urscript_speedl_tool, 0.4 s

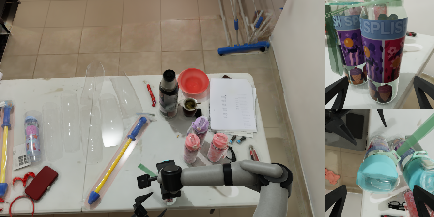R 10 1101 284, -1 100 1, -18 -1 98, 85. L -33 1262 247, 75 7 65, 65 1 -76, 87. Camera 1354, -1 88 48, 100 1 0

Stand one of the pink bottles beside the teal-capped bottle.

speedl(in_tool([-0.001, 0.004, -0.015, -0.01, 0.00, 0.00]), a=5) # right
rq_move(11) # right
speedl(in_tool([-0.003, 0.000, -0.022, 0.01, 0.00, 0.00]), a=5) # left
rq_move(6) # left
